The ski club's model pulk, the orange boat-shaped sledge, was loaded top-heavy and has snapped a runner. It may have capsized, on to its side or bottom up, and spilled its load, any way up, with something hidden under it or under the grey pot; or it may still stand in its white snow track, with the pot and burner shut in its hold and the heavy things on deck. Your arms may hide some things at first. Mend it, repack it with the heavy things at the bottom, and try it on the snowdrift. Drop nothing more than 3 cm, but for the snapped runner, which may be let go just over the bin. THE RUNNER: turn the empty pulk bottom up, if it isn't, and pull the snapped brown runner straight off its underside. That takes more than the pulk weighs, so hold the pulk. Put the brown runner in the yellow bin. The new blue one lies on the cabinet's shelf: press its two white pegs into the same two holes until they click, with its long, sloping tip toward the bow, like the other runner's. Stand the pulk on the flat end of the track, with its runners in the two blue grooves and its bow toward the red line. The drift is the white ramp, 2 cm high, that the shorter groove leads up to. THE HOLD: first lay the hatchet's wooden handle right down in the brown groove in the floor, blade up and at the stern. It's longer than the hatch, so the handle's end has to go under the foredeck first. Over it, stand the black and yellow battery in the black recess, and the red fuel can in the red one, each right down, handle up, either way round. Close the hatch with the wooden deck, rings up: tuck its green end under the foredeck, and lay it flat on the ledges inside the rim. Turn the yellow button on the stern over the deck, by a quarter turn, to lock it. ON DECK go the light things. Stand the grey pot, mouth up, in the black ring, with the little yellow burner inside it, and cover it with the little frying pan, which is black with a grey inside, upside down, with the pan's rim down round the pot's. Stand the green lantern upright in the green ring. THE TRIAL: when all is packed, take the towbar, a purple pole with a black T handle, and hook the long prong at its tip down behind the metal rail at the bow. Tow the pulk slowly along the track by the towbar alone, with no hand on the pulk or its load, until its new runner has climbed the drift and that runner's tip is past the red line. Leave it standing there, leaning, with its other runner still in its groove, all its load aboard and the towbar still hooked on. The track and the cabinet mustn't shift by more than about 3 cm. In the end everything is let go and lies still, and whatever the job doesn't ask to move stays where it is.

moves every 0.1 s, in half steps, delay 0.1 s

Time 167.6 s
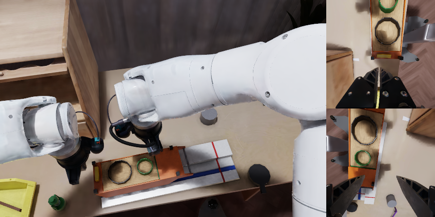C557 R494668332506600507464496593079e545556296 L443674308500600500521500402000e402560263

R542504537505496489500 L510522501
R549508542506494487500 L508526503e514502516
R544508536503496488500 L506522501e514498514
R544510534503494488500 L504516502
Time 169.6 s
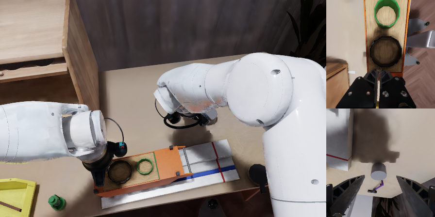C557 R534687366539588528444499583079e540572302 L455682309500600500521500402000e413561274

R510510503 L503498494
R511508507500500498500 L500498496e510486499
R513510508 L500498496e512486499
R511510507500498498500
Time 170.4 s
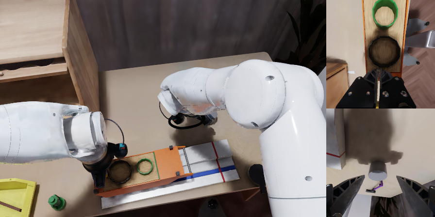C557 R537690368541587529443500582079e541576303 L456682309500600500521500402000e414560274

L500500496
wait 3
R514516498500494500500 L500484502
R527530495500488500500 L499468506
R523526491498492500500 L499474510
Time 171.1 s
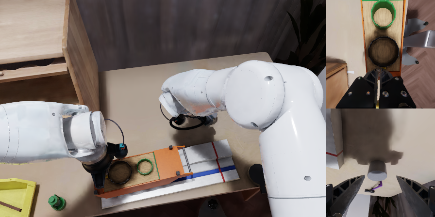C557 R540693369540586531439499580079e541578304 L456679308500600498521499402000e414558273

R514524500 L499474512
R511526507 L499470508
R515528506 L499470510
R511522505 L499476508
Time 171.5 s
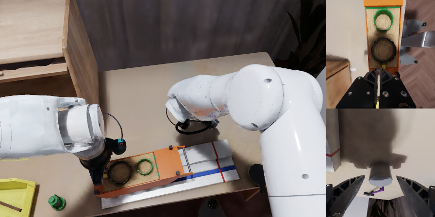C557 R543697369540586531439500579079e543581304 L456674308500600499521499402000e414555270

R509518505 L499480508
R507514505 L499484508e509482491
R507512505 L499490508e511484495
R505512505 L497496506
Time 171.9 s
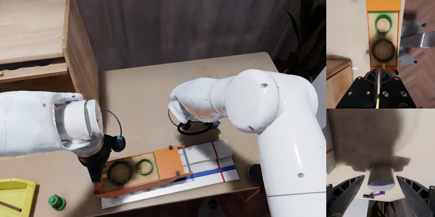C557 R544700370540586531439500579079e543584305 L456671309500600499521499402000e415552269

R507514505 L500498504
R506512503 L500498504
R504506500500500502460 L499498506
R502502500500500502460 L499498506
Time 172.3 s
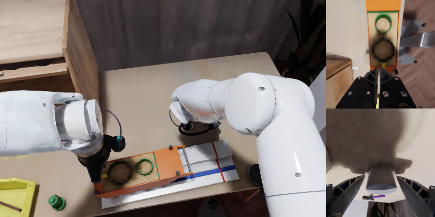C557 R545702371540586531439500579063e543586305 L456671308500600499521499402000e415552269

R502500500500500500460 L499498506
R500500500500500500460 L499500506
R500500500500500500460 L500500504
R500500500500500500460
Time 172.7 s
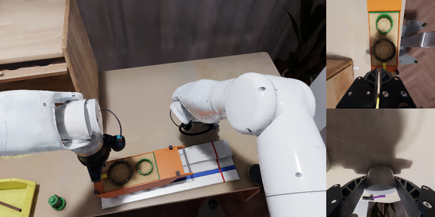C557 R545702371540586531439500579060e543584305 L455671309500600500521500402000e415552268

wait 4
R500480500 L502494502500498496540
R500458500 L503488504501498492540
R498436502500500504490 L503486506501500490540
R496428500501500506490 L503486506501500490540
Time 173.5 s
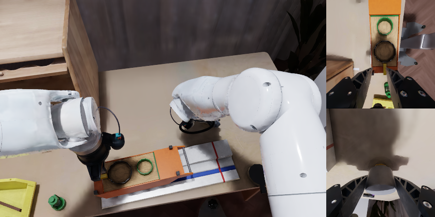C557 R545696370539587531438500579060e545580304 L456669310504600500521499402044e413552267

R496450502 L502490504501498494540
R483466492502502518490 L503484508499500492524
R472468480504502533490 L507478511500500486508
R468458482505502539490 L506472517502498482500
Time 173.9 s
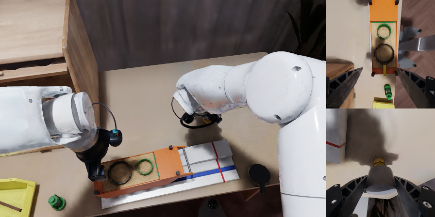C557 R542687369528590533439490579060e552571301 L458666311512599500520497402083e411552265

R464460478505502539490 L506470513500500482500
R464460478505502541490e592474471 L506470515500500482500
R465462476505502541490e594484469 L506470515500498482500
R464462478505502541490 L506472515500498482500
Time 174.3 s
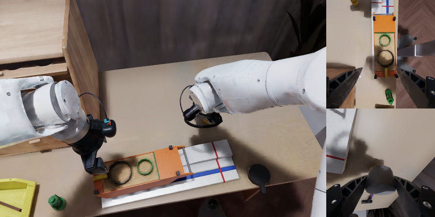C557 R534679364501593536446470578060e568564296 L460660314525597499520494402083e406552261

R462462477505500541490 L506470515502500480500
R464460478505502541490 L506470515502500480500
R464460478505502541490 L508470515500500482500
R464460478505502541490 L508470515500500482500
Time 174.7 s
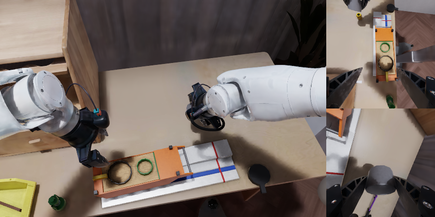C557 R527672359475588540457453577060e584564289 L462654316539592500518492402083e402554258

R466460478505502541490 L508470515500498480500e475522489
R464460478505502541490e567532460 L508472513500498480500e475524491
R464460480507502541490e563538461 L510472513500500480500
R464462478505502541490 L510472513500500482500
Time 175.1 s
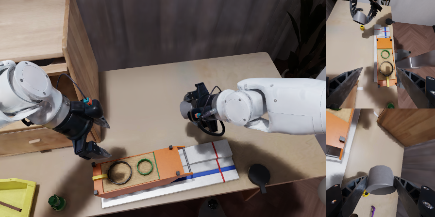C557 R519664355450575544474439575060e596569281 L464648319552586500517490402083e398557256

R467464476505500539490 L508472515500500482500
R466462478505500541490 L508470513498500480500
R467466476503502541490 L508472515498498480500
R469466476505502539490 L508472515500500482500
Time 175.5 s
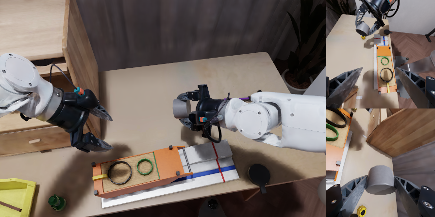C557 R512656351431556546493431572060e604576276 L466642322563578500515487402083e396560256

R467464476505500539490 L508472513500500482500
R467464476503500539490 L508470513500500480500e486522498
R467466476503502539490e513540492 L506472513500500480500e486524498
R469466476505502541490e508540497 L508472515500498480500
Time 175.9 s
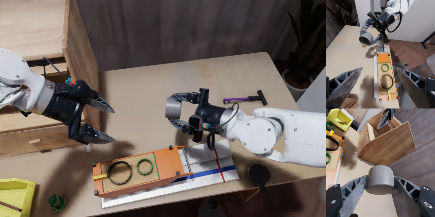C557 R504648346418532548514429569060e607582274 L468636324573568499512486402083e394563256

R469466476503500541490 L508472513500500482500
R469468476503500539490 L506472513500500482500
R465468474505500539490 L506470515500500480500
R463470471503498539490 L506472513498500480500
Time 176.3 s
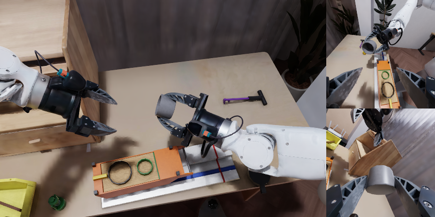C557 R498640341414503550536434566060e606588276 L470630327582557499510485402083e393566257

R463470473504498537490 L506472513498500482500
R465468476504500537490 L506474513500500482500
R467470476504500537490e475546527 L506476513500500484500
R476484483501498522490e484534516 L505486507499500490500
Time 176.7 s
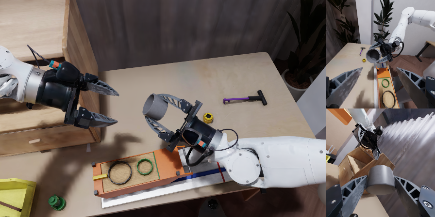C557 R491632336416477550553444563060e602594282 L472624329589546499507483402083e393569258

R481488488500500518490 L503490504501500494500e494512499
R483480490504500521490 L504492502501500494500
R480484485502498518490 L500492504
R485488490502500516490 L500494502498500496500
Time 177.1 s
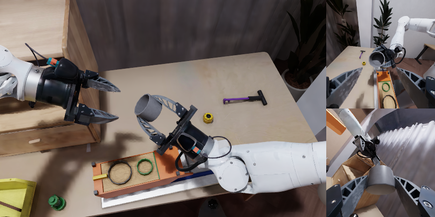C557 R488628334420464549561451563060e598600285 L472622330591542499507483402083e393571259

R489492493501500510490 L500496502
R491494495501500508490 L502498502500500496500
R491488495501500510490 L504494502
R489490493501498510490 L502494502498500496500
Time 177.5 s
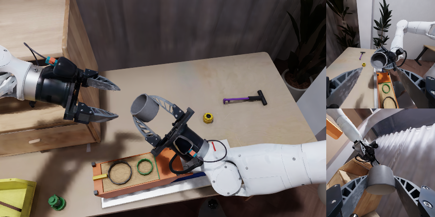C557 R486627332423459549564455562060e595603287 L472621331592540499506483402083e393572259

R491490493503500512490 L502492502
R493492495501500510490 L502496502500500496500
R492498497 L502496500
hold
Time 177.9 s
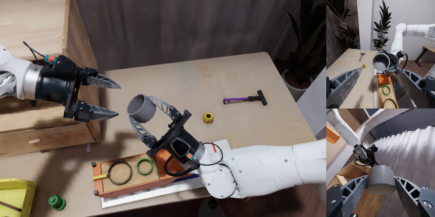C557 R485626332425455548566458562060e593605288 L473621331592539499506483402083e393572259

hold
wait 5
L516508498
L533518496500504500500
L527514493500506500500
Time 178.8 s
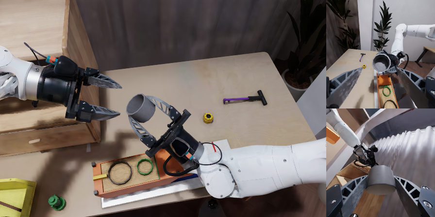C557 R485625332425454548566458562060e593605288 L476622331592538498505483402083e393572260

L525512497
L526512499
L529512495
L523508497
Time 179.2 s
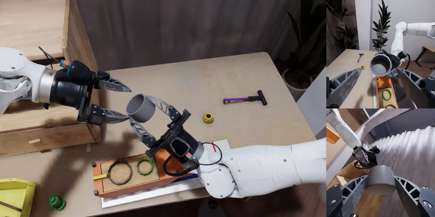C557 R485625332425454548566458562060e593605288 L480624331592538498504483402083e395573263

L518508498
L516508498
L510504497
L512504497
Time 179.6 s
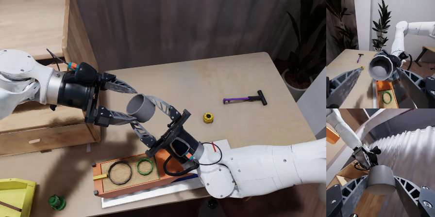C557 R485625332425454548566458562060e593605288 L483625331592538498504483402083e396573264

L514506500
L516506498
L510504497
L506502497500502500460
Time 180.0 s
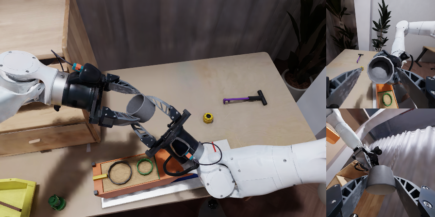C557 R485625332425454548566458562060e593605288 L485626331592538498504483402083e396573264

L504502498500502500460
L502502500500500502460
L502500498500500502460
L502500498500500500460e496508500
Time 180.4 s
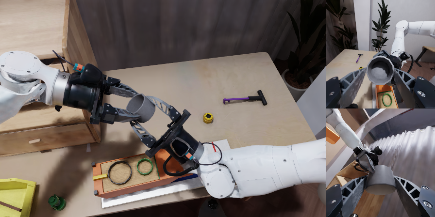C557 R485625332425454548566458562060e593605288 L485626331592538497504483402060e396573265

L502500498500502500460e496508500
hold
hold
hold
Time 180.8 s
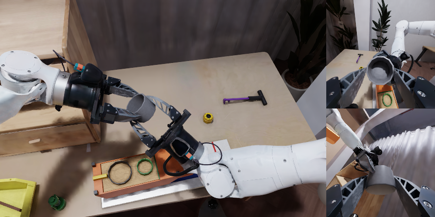C557 R485625332425454549566458562060e593605288 L485626331592538497504483401060e396574265

hold
R500500500500500500525
R500500500500500500525
R500500500500500500520
hold
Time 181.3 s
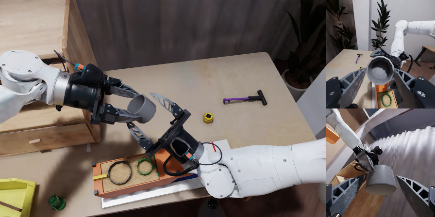C557 R485625332425454548566458562083e593605288 L486626330592538496503483401060e396574265

hold
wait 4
R511506493
R522512487
R541526479498500498500
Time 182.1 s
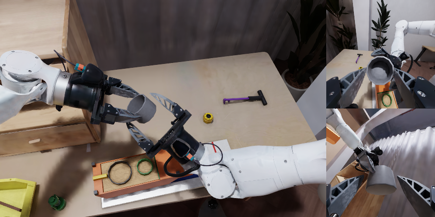C557 R487627330425454548566458562083e595606286 L486626330592538496503483401060e396574265

R552534472
R541528481
R537532494493500489500
R544538499492498481500
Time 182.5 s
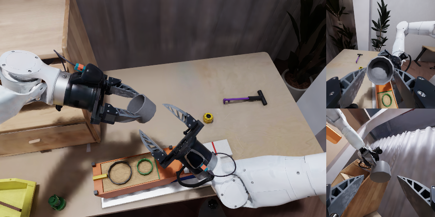C557 R495634326422460548562456564083e601604281 L486626330592538496503483401060e396574264

R546540516489500472470 L493514493501498506490
R539538529486498466470 L488528486503498512490
R532528532488498468483e536466456 L483542474502498518490
R531524530491500473500e529478457 L480552467501496524490
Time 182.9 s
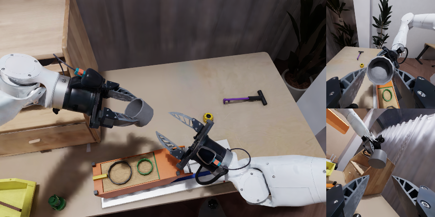C557 R502643331414485549549449571055e608598274 L482634328587549500508486401060e394573261

R525518523492500479500 L482548468501496522490
R523518523492498479500 L482548466504498521490
R523522523491498477500 L478556465503498525490e483504476
R527520527493500477500 L478556463501498524490e483508476
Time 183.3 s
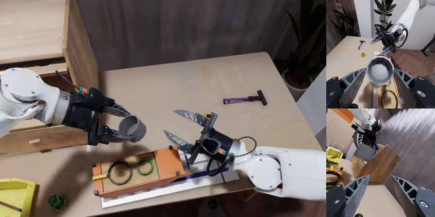C557 R506648335412503547539447575055e611594268 L477646322577564504514490401060e391572257

R525520525493500477500 L482552464501498522490
R525522525491500477500 L479556461501496524490
R525522525491498477500 L478556463503496525490
R527524527491498475500 L481556461503498525490
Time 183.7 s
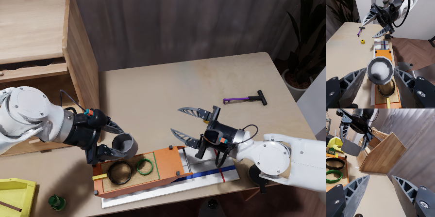C557 R510653339413520545529447580055e613592266 L472656316565575508518494402060e389572254

R527524527491498475500 L479556461501498526490
R523520525492498479500 L482548466501498522490
R527526527491498473500 L487538472502498516490e493512493
R530536532488496466500 L489532476501498512490e493514495
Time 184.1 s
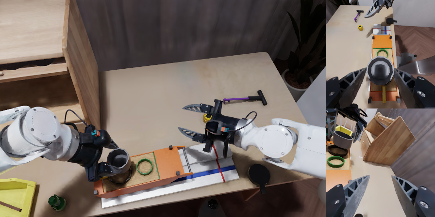C557 R516660343418540541517449584055e612589267 L467667310551585511521500402060e388572252

R532534536486496466500 L498516484
R532534536486496464500e482488530 L503504492
R530532536488496464500e478490536 L502502496
R530536536488496464500 L502502496
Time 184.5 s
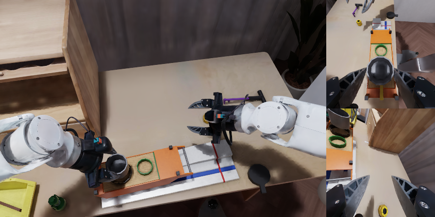C557 R523668350431565533502456590055e608585273 L467669309549586511522500402060e388573252

R530540534486496464500 L502500496
R530534536486496464500 L502500496
R532536534486496464500
R532536536486494464500
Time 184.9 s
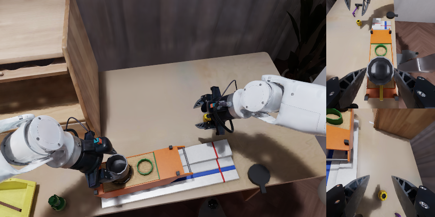C557 R531677357453586521487470594055e597582285 L467669309550586511522500402060e388573252

R532540534484494462500
R532542534484496462500
R530540532486496464500e432514548
R527536527490496469500e439520539
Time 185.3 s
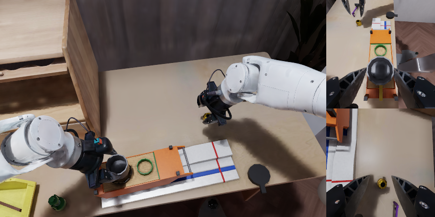C557 R537685363475596511478484596055e585581294 L467669308550586511522500402060e388573252

R515526522492498479500
R514520518494498483500
R518520514494498483500
R515518512494498485500
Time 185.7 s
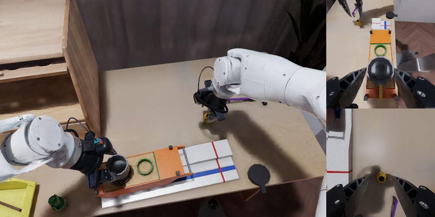C557 R541689366488599505475492597055e576584299 L467669308550586511522500402060e388573252

R511514509495498487500
R509512509497498490500
R507510507497498494500
R507510505497498494500
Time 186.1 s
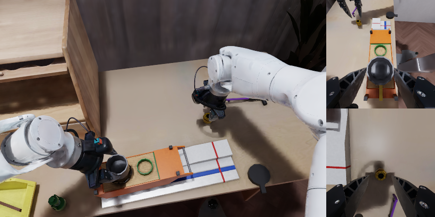C557 R542691368495600502474497597055e570587302 L467669308550586511522500402060e388573252

R509510507497498492500
R507510507497498492500
R505508505
R502504500
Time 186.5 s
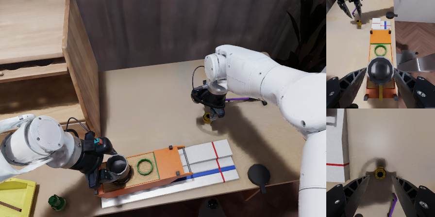C557 R543693369499600500473500596055e567588303 L467669308550586511522500402060e388573252

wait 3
L500506500
L498512500
L498514498
L498514500500496500490
